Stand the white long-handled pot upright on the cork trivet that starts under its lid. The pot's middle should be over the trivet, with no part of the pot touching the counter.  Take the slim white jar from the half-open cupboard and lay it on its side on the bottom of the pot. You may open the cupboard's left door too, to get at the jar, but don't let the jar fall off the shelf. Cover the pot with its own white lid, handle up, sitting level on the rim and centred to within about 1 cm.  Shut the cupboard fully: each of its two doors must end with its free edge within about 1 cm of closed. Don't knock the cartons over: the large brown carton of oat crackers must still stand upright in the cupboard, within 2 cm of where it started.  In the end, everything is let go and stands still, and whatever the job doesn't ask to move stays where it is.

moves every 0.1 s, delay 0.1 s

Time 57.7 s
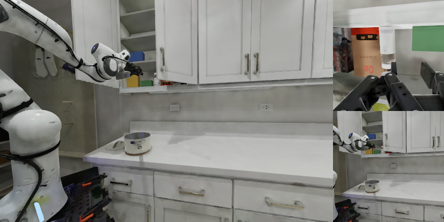C502 R449435470548516586413498549037e366437321

R528492510504502495500
R525492508503502496500
R522492506503502496500
R519491503503502496500
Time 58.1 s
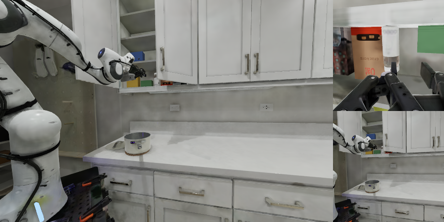C502 R454436475548514586413498549037e370435327

R518491501503502496500
R518491500503502496500
R518491499503502496500
R518491499503502496500
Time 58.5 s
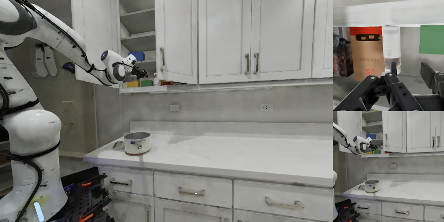C502 R456437478548512587413498549037e373434331

R516491497502502496500
R513491495502502496500
R511490493502502496500
R510489492502502496500
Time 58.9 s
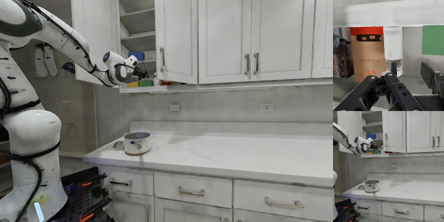C502 R458437479549512587413498549037e374434333

R510489491501502496500
R510490491501502496500
R509492492501502497500
R505495494
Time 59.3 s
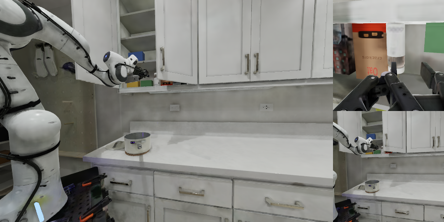C502 R460435478550509586414500550037e374434333

R502498497
hold
hold
hold
